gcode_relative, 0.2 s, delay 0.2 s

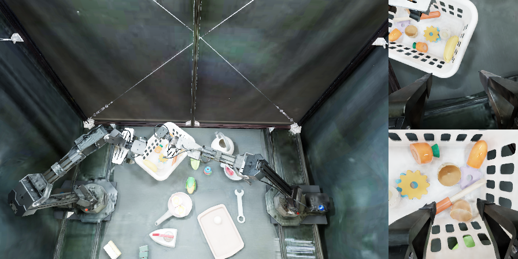R 258 93 87, 31 20 -93, 79 -60 14, 52. L 159 250 247, 1 -34 -94, -96 24 -9, 62. Camera -219 15 1247, 45 -2 -89, 1 -100 3

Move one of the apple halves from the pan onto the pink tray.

T1 G91 G1 X-29.3 Y-4.8 Z11.2 A-0.8 B1.5 C-1.2 S52.8
